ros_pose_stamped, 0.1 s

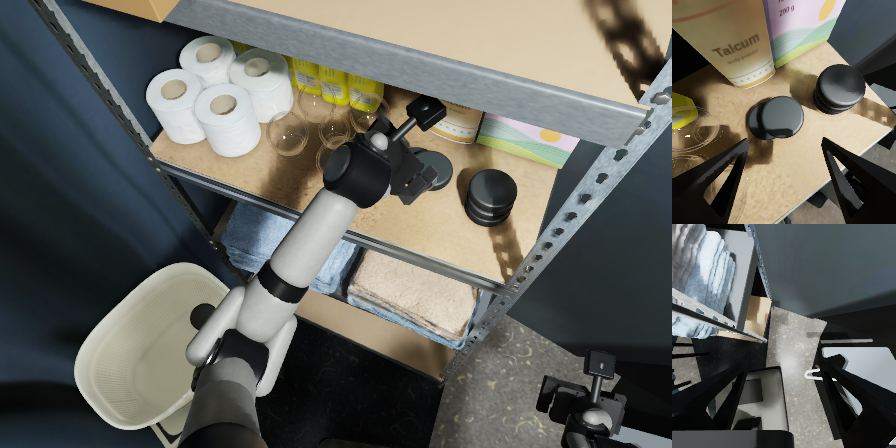R 359 -287 -219, 56 -7 -83, -13 -99 0, 89. L 620 50 94, 42 -47 -78, -75 -66 -1, 89. Base. Camera 169 68 743, 45 13 -88, 14 -99 -7
right_pose: {position: {x: 0.3588, y: -0.2868, z: -0.2189}, orientation: {x: 0.954, y: -0.064, z: 0.293, w: 0.019}}
right_gripper: {position: 0.0892}
left_pose: {position: {x: 0.6197, y: 0.0501, z: 0.0941}, orientation: {x: 0.858, y: -0.390, z: 0.307, w: 0.135}}
left_gripper: {position: 0.0885}
base: {forward: 0.0000, left: 0.0000, turn_left: 0.000}

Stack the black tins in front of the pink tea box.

right_pose: {position: {x: 0.3589, y: -0.2868, z: -0.2190}, orientation: {x: 0.954, y: -0.064, z: 0.293, w: 0.020}}
right_gripper: {position: 0.0891}
left_pose: {position: {x: 0.6289, y: 0.0429, z: 0.0741}, orientation: {x: 0.859, y: -0.387, z: 0.304, w: 0.140}}
left_gripper: {position: 0.0897}
